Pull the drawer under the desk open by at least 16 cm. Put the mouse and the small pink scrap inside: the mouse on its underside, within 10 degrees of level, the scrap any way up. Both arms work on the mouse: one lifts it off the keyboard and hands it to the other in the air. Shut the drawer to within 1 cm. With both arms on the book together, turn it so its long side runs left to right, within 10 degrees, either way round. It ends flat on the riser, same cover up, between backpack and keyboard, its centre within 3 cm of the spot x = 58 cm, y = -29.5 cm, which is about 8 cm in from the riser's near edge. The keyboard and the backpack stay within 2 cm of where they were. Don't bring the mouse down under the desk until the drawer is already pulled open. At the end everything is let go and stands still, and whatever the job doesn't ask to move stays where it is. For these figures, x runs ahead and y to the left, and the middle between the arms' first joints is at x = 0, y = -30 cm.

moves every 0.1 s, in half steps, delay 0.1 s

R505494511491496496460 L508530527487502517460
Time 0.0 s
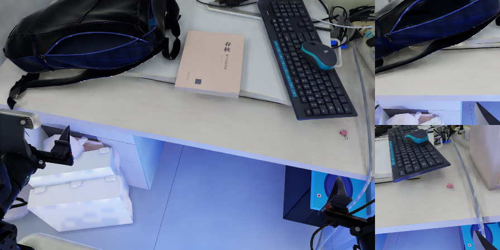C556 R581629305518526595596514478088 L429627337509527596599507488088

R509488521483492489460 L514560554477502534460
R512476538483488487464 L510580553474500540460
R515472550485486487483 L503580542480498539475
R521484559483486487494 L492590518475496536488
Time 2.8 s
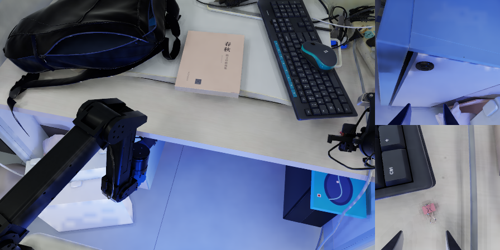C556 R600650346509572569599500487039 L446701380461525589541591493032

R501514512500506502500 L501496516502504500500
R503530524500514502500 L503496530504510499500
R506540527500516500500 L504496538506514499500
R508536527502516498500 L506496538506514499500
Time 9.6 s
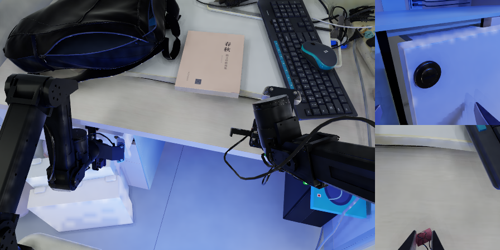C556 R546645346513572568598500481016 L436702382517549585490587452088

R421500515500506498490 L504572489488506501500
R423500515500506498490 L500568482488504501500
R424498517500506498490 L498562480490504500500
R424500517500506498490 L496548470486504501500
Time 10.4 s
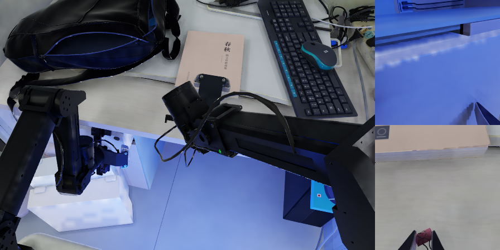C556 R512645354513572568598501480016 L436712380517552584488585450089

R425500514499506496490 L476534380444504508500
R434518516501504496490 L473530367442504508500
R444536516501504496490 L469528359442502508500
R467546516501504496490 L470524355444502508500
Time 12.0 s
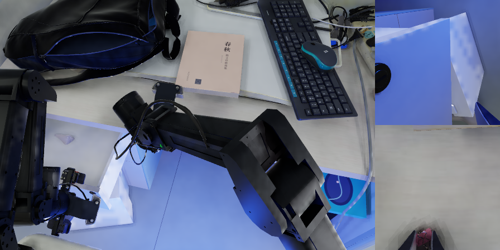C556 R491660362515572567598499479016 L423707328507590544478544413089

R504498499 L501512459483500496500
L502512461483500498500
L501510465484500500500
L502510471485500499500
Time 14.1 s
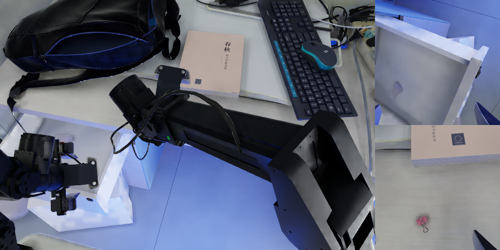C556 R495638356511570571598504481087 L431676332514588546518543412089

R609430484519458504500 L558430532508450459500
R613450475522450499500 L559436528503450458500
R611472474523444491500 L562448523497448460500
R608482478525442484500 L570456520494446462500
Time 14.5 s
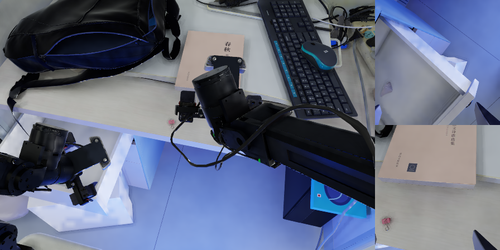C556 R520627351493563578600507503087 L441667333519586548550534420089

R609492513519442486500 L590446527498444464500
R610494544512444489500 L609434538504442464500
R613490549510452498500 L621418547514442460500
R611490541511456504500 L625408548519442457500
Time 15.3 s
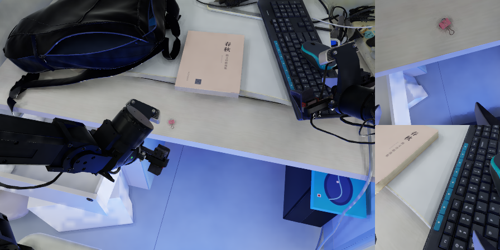C556 R571624363460550577589501545087 L477648341517578561593508464089

R557510563510482506500 L569498589516460480500
R528516563505488505500 L557508574513472487500
R500508537505490503500 L537498549512484489500
R492500512505492503500 L528476535513492487500
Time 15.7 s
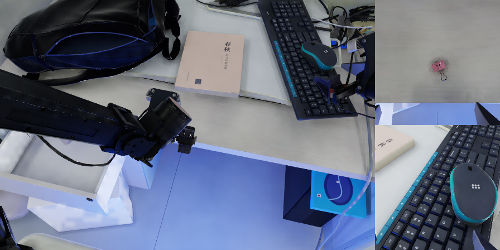C556 R584627375455545577587502550087 L486653351506576564598506484089

R488492501505492503500 L522466526515494486500
R488492501504492501500 L522466526513494487500
R488492501504494501500 L522466526513494487500
R488494501503494503500 L522468526513496487500
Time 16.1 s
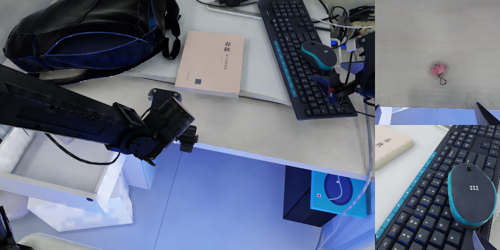C556 R584627376454545577586502550087 L487653353506576565599505485089

R492496500502494502500 L516476519510498490500
R496498499 L509484512507498492500
L506490507
L503492503
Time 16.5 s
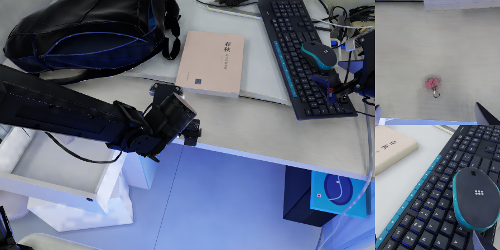C556 R583627376452544576585501553087 L489651355508572568599502487089

L502496502
hold
hold
hold
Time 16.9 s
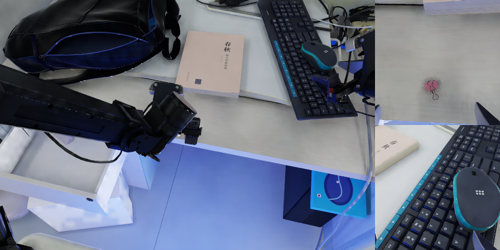C556 R583627376452544576585502553087 L489650355508572569599501487089

R509498525500506500500 L502516510500488500460
R521496551500510500500 L506532519500476500460
R529498565500514500500 L503544522498472502464
R531500565498516500500 L498544519498476502483
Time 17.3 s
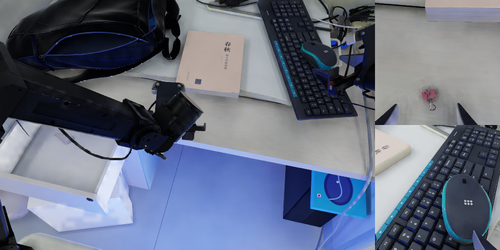C556 R585626382454543578586500551087 L491653358503571570600500496051

R523514560496514501500 L497536513498486502494
R517528558498512500500 L494528511498494502500
R505542544498508500500 L496520509
R501544534 L498516509
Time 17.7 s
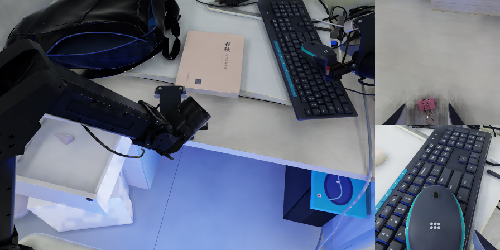C556 R589629393459544580589501545087 L491658361497571570600500505040

R501532524 L498512502
R501524516 L500508498
R502510510 L498508498
R501500506 L497508497
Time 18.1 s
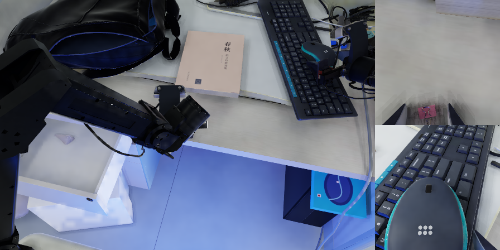C556 R588636396459544580589502545087 L491659362496571570600500506040

R503496503 L499508496
R503498503 L497506497
R503498503 L498504498
R503498503 L498504498
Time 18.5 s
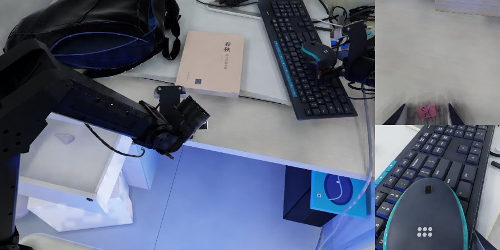C556 R588636396459544580590501545087 L490660362496571570600500505040

L500504498
hold
hold
hold
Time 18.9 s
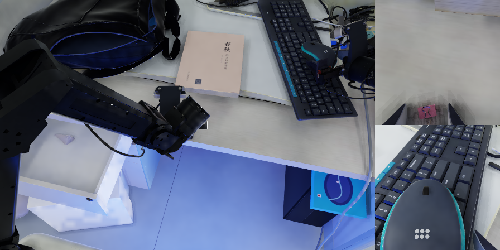C556 R588636397460544581590501544087 L490660362496571570600500505040

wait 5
R500500500500500500460 L500502498498500500461
R500500500500500500460 L500502498498500500461
R500500500500500500460 L497502497498500502476
R500500500498500500460 L497502497498500502487
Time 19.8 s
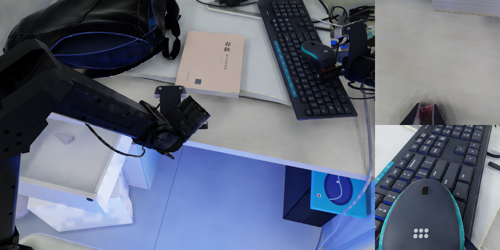C556 R588636397461544581590501543062 L491660362497571570600500505015

R500500500498500500460 L498502498498500502487
R500500500498500500460 L498502498498500500487
hold
hold
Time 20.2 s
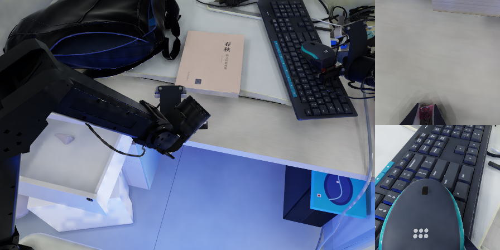C556 R588636397461544581590501543062 L491660362496571570600501505015

hold
hold
R497476497 L482462494
R496454491 L467424489
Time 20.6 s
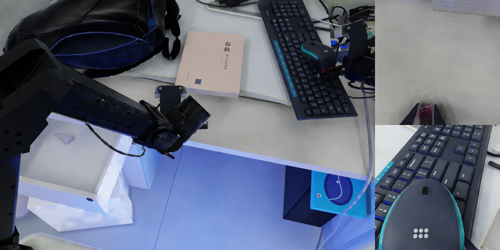C556 R588636397461545580590502543062 L490660361496572569600501504015

R485418489504498499490 L434404506505508495490
R479390490512496497490 L409406526510516488490
R449398482514492497490 L382450524507528492490
R424420472512488497490 L381478516505538497490
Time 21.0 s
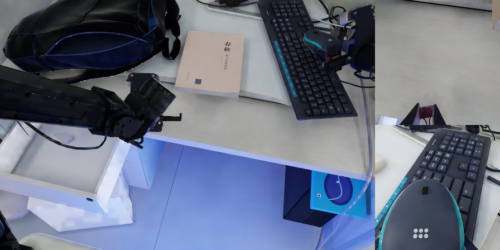C556 R585623394460544581590500544062 L473648360501575566600500498015

R404456462506484499490 L377492500504538501490
R400476456502482500490 L378486496509534502490
R402490454500482500490 L380488483507522503490
R401496452500482500490 L379494473503512503490
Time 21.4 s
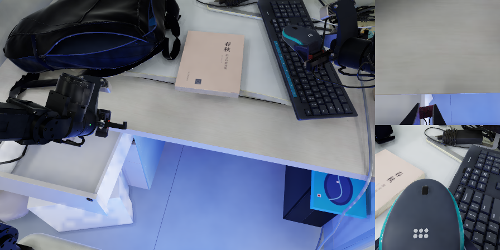C556 R567617387452543576584500554062 L447650356513579560598499480015

R402500454500480500490 L379506463498506502490
R402502456500480500490 L378518459497504503490
R400498463502476500490 L387544478499504504490
R395496470504474499490 L391566499504506507490
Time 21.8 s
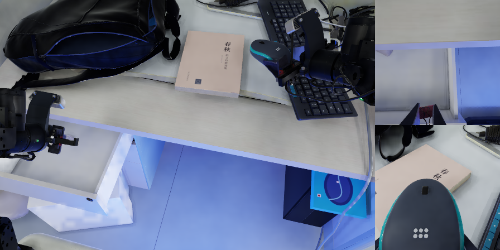C556 R548619377442545568577503564062 L422656346513583554598497480015

R394500472503466497490 L411588507504508507490
R391508471503460495490 L429598511506508507490
R397516471501454496490 L450608533506508507490
R403522468499452496490 L456612559506506509490
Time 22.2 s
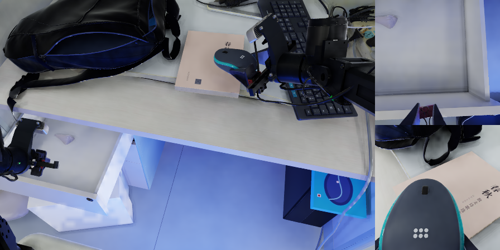C556 R528620372430547554562501579062 L408678341515588545598494479015

R413524466500452498490 L456614579510504510490
R414522463500452500490 L454616580513500512490
R416522463500450502490 L469616585513500512490
R418522461501450504490 L485614589510500510490
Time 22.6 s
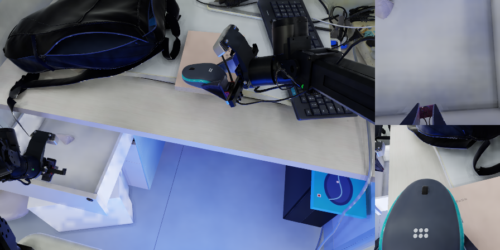C556 R511625367419549531537502593062 L403703350515589543597495477015

R423522457502450508490 L499604588512500508490
R425522457502452510490 L503598579511498506490
R437516465500460510490 L501572559513496505490
R448512468500466510490 L496550548513496505490
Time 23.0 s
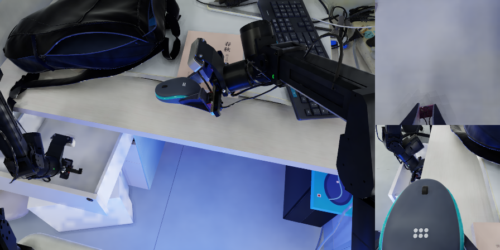C556 R497630361412547507509502600062 L405725361514588544597497476015

R473502479500478510490 L491520535511496506490
R489496488500490508490 L490498529509498504490
R499492494499496506490 L488492521509498504490
R499490496501496506490 L490492519507498505490
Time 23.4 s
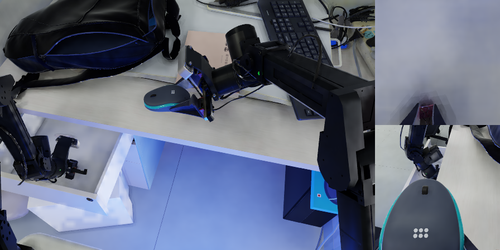C556 R492632358411545498498502600062 L405731364514588546597497476015

R499490494501496506490 L490490519509498504490
R499492496499496506490 L490492519507498505490
R499494496 L492492518507498505490
R500496498 L494494511
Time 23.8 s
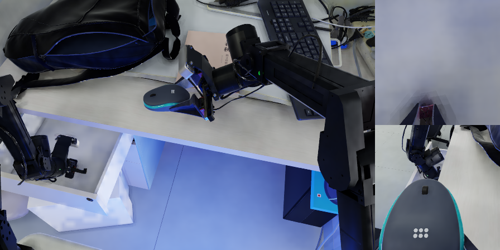C556 R492631358410543496497502600062 L404730366512587548597499477015

L497496507
L499498504
L499498504
hold
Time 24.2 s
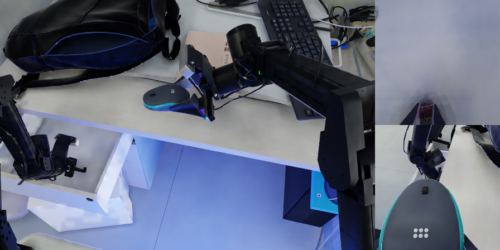C556 R492631358410543496497502600062 L404730366512586549597500477015

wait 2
L500500500500500500540
L500500500500502500540
L500500500500502500540
L500500500500500500540
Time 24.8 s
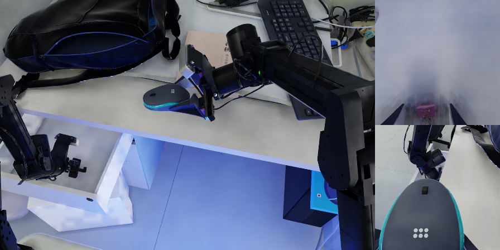C556 R492631358410543496497502600062 L404730366511586549597500477049

L502500500500500500532
L502500500500500500518
L500498500500500500505
hold
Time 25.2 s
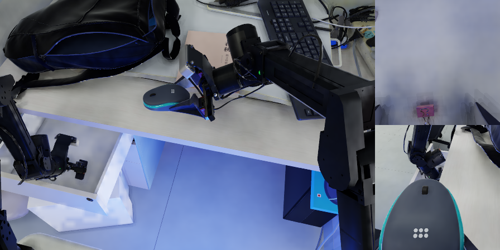C556 R492631358410543496497502600062 L404730366512586549597500477087

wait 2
L497460488
L494422475496500501500
L483394452
L477390431496500499500
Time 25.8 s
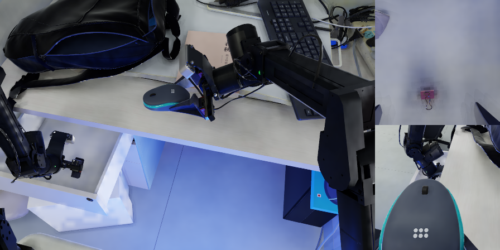C556 R492631358410543496497502600062 L403719363511587549598500478088

L491382432498504498500
L510374453504510499500
L530370459508512498500
L535374455508512498500
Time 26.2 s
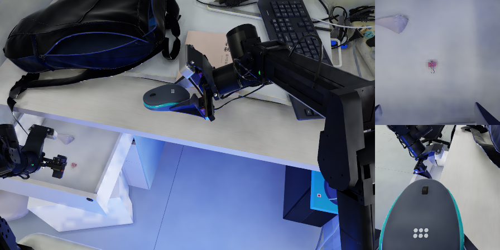C556 R492631358410543496497502600062 L401695352511586550597501477088

L546378449503516495500
L555384445498522492500
L571392458494540491500
L580398472490554492500
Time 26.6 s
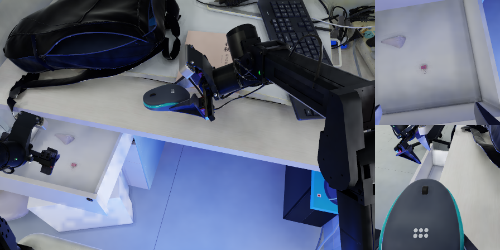C556 R492631358410543496497502600062 L409669346517583553594502466088

L586396481492562493500
L586394481496562493500
L589390485500560492500
L589386493503560493500
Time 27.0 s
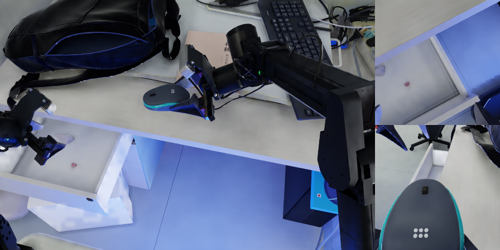C556 R492631358410543496497502600062 L423648345536583543576501435088

L595388504505560493500
L599396513505560493500
L611412521502560491500
L618424525498558492500
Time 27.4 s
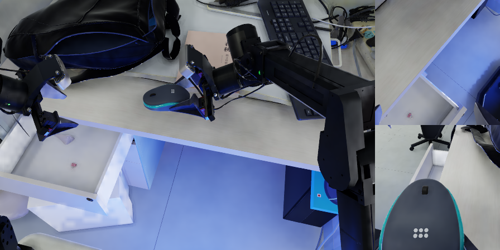C556 R492631358410543496497502600062 L441627348553579530546503411088

L627450529494554493500
L630470535494552493500
L608494527493538495500
L584504520495528495500
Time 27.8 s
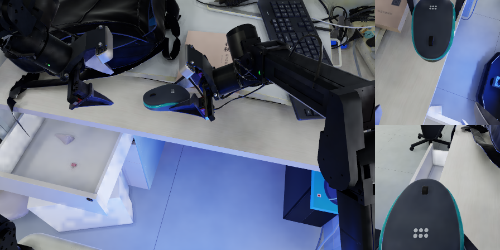C556 R492631358410543496497502600062 L464618355562578510514501401088

L545502509495514497500
L518500500497506497500
L505496497
L503496497
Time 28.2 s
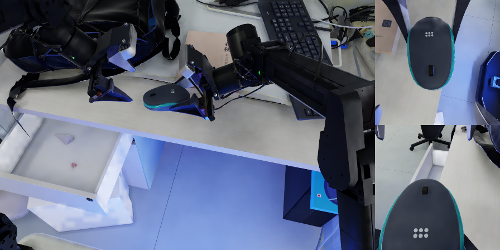C556 R492631358410543496497502600062 L472619357563578503506500400088

L503496497
L505496497
L503498497
hold
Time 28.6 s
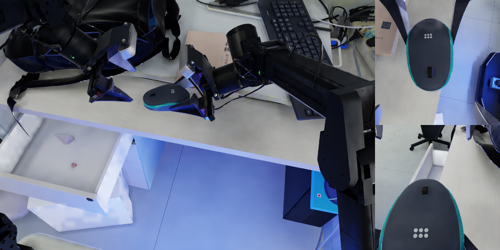C556 R492631358410543496497502600062 L472619357563577503505499400088

hold
hold
hold
L525520503
L548538504
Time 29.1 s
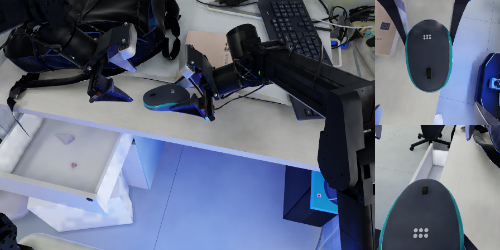C556 R492631358410543496497502600062 L473619357564577502505499400088

L559550506
L551548509
L537538512
L527530510
